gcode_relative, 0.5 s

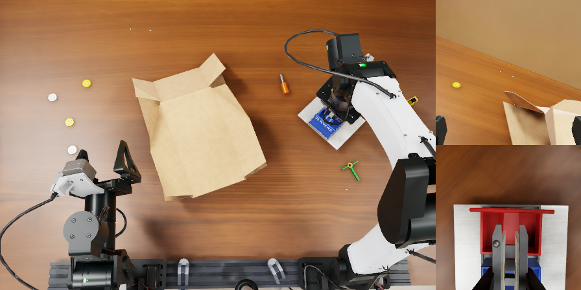R 377 -261 96, 21 -26 -94, -73 -68 2, 22. L 242 263 185, 100 6 -7, 8 -94 34, 92. Camera 29 37 896, 30 -1 -95, -1 -100 0

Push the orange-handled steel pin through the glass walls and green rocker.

T1 G91 G1 X-26.4 Y-25.0 Z-10.6 A0.1 B1.1 C22.7 S0.0
